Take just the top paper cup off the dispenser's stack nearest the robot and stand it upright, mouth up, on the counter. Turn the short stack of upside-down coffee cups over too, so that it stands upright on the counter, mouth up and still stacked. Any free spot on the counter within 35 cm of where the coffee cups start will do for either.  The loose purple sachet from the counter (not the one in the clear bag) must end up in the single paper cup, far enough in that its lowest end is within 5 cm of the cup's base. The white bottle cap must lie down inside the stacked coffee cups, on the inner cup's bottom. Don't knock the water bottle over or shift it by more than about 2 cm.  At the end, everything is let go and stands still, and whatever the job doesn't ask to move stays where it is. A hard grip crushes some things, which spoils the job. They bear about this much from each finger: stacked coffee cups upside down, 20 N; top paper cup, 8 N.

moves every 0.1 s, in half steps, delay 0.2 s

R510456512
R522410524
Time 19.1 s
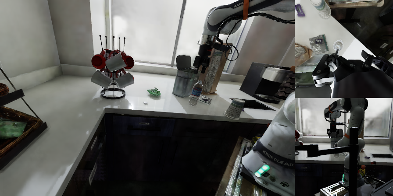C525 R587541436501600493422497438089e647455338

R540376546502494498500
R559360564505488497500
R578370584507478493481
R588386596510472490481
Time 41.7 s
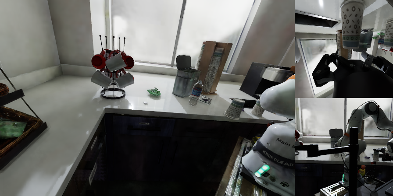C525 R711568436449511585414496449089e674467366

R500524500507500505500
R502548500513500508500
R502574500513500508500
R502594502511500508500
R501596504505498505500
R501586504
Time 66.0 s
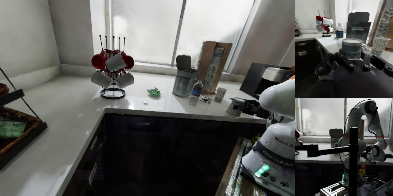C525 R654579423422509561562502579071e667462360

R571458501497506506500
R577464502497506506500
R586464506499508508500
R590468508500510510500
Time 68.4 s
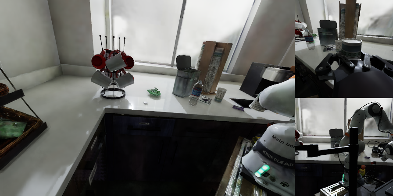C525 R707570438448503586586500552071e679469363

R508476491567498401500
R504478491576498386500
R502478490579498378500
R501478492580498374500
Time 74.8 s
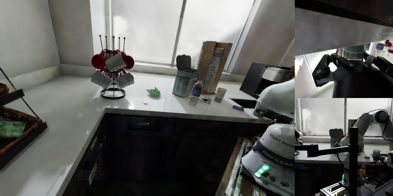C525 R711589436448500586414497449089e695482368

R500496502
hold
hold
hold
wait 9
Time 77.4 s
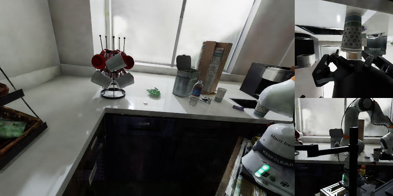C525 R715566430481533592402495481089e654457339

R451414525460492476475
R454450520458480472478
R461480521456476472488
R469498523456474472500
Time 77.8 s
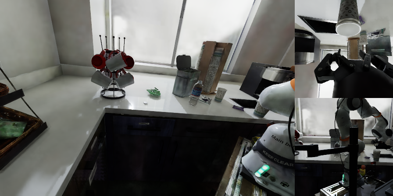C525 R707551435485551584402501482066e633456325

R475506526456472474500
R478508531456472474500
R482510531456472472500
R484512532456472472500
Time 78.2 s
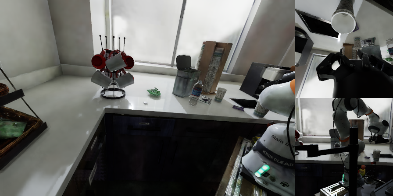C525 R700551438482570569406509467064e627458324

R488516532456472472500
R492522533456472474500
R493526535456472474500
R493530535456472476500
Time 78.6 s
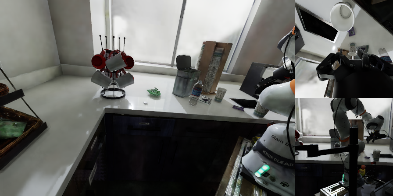C525 R694552441484583553412513454064e626457326

R493532535456470476500
R493536535455470478500
R493538537455470478500
R495544538453472479500
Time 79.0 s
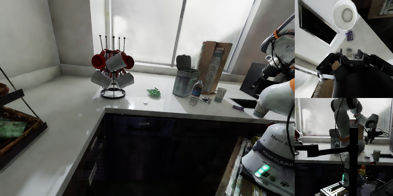C525 R690557445493595531423515437064e628457333

R495550538453472479500
R497564540455472480500
R496574542455472480500
R501588537464478485500
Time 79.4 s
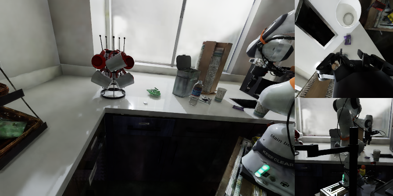C525 R686564448504600509435509425064e633456342

R506590534473484491500
R513586529482490497500
R517562528490494498500
R517552528
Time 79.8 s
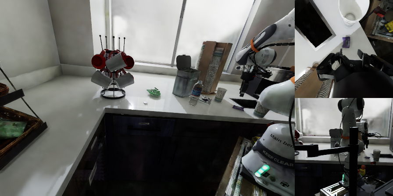C525 R684575449511599495443502418064e640456351

R517544528
R516540523
R514538523
R514534521
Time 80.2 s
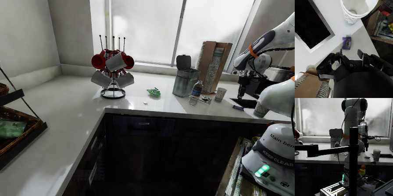C525 R684583450512599492444500417064e647458356

R513530519
R513528517
R513528517
R514528515
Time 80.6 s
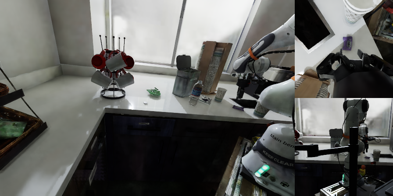C525 R684587451511599492444500417064e650458358

R514526515
R514520513
R514514513
R514510513
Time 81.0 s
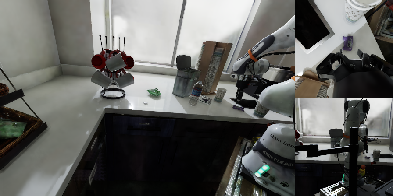C525 R684589451511599492444500417064e651459360

R516508513
R516508513
R512508510
R508506510
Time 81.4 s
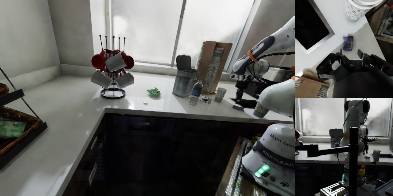C525 R685590451512599492444500417064e652459360

R504502509
R501500506
R499498504
hold
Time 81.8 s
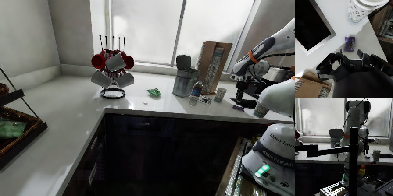C525 R686591452512599492444500417064e654460361

hold
R498498498
R499498496
R499498496
R499498496
R499498496
R499498496
R501498496
R501516492
R502530490
R502536488
R501540492
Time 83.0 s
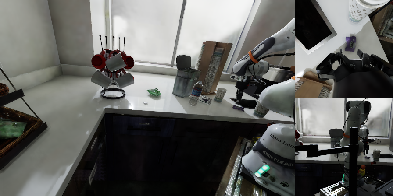C525 R686591453512599492444500417064e655460362

R504540499
R506538501
R506534503
R506532503
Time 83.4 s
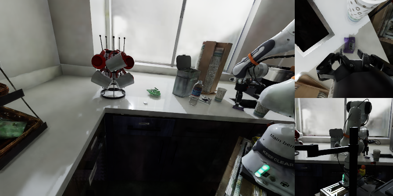C525 R686596451512599491444499417064e657461363

R504526503
R504526503
R504526503
R504522503
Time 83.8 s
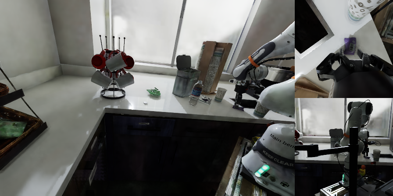C525 R686599451512599491444499417064e659462365

R502520502
R501516504
R501512504
R501510504504500501480
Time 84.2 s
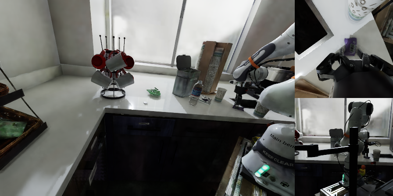C525 R687600451512599491444499417064e660462365

R501510504504500501480
R500510502502500500482
R498508500500500500493
R498506500
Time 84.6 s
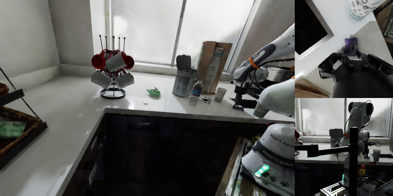C525 R687601451512599492444500417049e660462365

R498506500
R498506500
R498506500
R498506500
R498506500
R498506500
R498506500
R498506500
R498506500
R498506500
R498506500
R498506500
R498506500
R498506500
R498506500
R498506500
R498506500
R498506500
R498506500
R498468500502500502490
R498430502
R491392506508500514490
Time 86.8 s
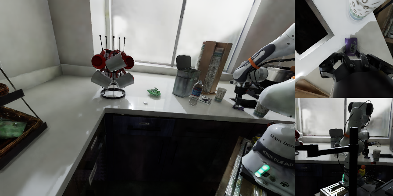C525 R687601451512599492444500417047e659462365

R486362508512496523490
R482350507519494532490
R479352504523492539490
R475364505525492543490
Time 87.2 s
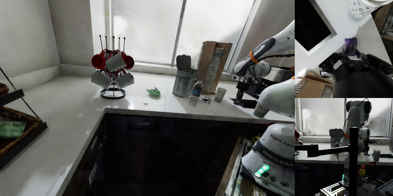C525 R686587455503600498442500418047e653459360

R472374507526492545490
R469386513528490546490
R466394518530490548490
R463406524532490549490
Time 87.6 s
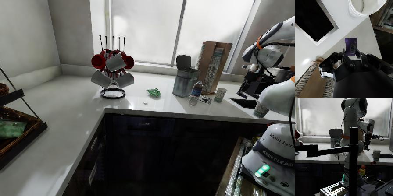C525 R684570456483598511443499418047e646457352

R460416529534490549490
R457428533534490549490
R455436536534490549490
R454448540536490549490
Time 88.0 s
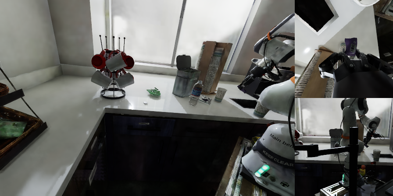C525 R681561459464591522443498418047e645456350

R455458547538490550490
R456468549537490552490
R458472553537490552490
R457472557539490552490
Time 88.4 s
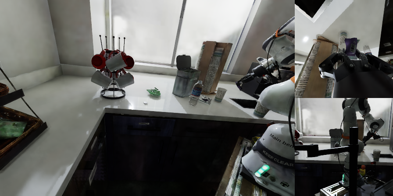C525 R674556463443575535445497417047e649457351

R456470561540492550490
R468470551532494536490
R473468548527494527490
R474462544524494523490
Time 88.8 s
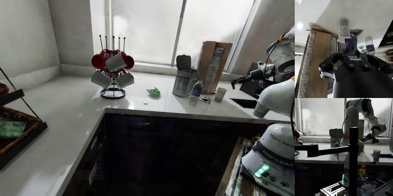C525 R668556469428556542447495416047e655458356

R472458542525494521490
R472460540523494518490
R473464538522496514490
R475466538520496514490
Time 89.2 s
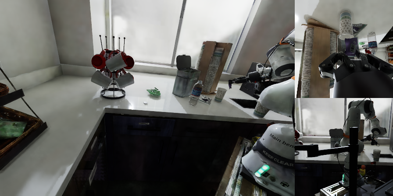C525 R666556472424548544447495415047e659460359

R475466536520496514490
R475464534520496514490
R478464533518496511490
R483466527519496510490
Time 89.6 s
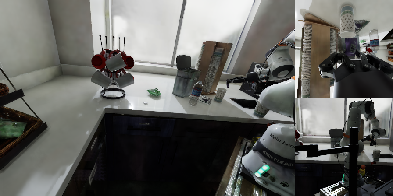C525 R664555475422543546448495415047e661461360

R485466524517496507490
R488466520515496507490
R488466520515496507490
R489466518515496507490
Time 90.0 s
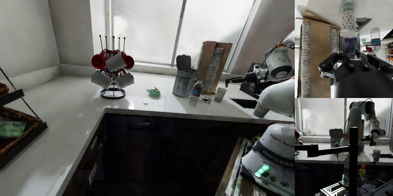C525 R663555476421541546448495415047e661461361

R489466518515496507490
R493472515511496504490
R498482510508498503490
R501490504
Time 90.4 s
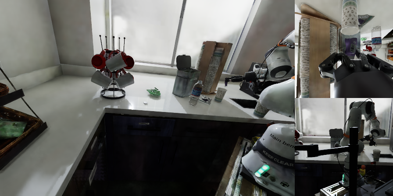C525 R662553478420538547449498414047e662461361

hold
hold
hold
hold
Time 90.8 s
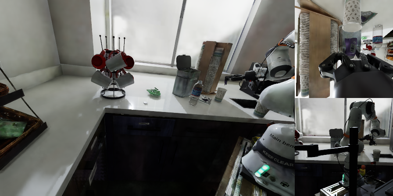C525 R661551479419536547449500414047e662461362

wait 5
R500524498
R503548496
R503568496
R504576499
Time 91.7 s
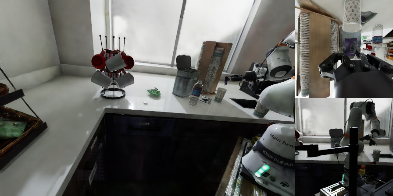C525 R661551479419535547450499414047e663462362

R504568501
R504558501
R504546503
R504540503
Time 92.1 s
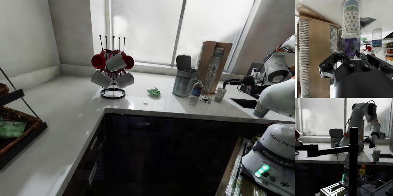C525 R661560478418534547450498413047e667464365

R502534502
R501530504
R501530504
R501532504
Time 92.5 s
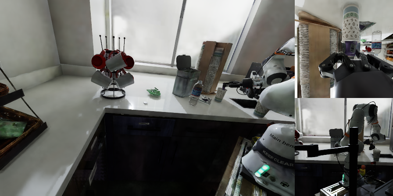C525 R662564478418534547450498413047e669466367

R501532504
R499530504
R499524504499502494514
R499518504499502494509
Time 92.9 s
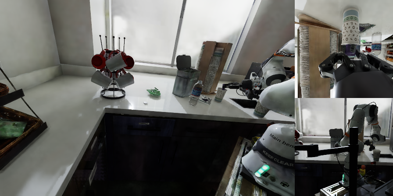C525 R662567478418534547450498413047e670466367

R499514504499502494509
R499514504
R499512504
R499510504
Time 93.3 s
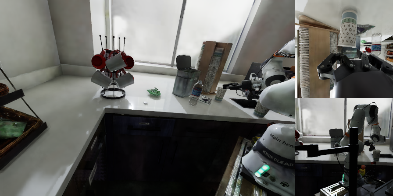C525 R662568478419534547450499414056e671467368

R500508500
R500506498
R503502496
R503500496
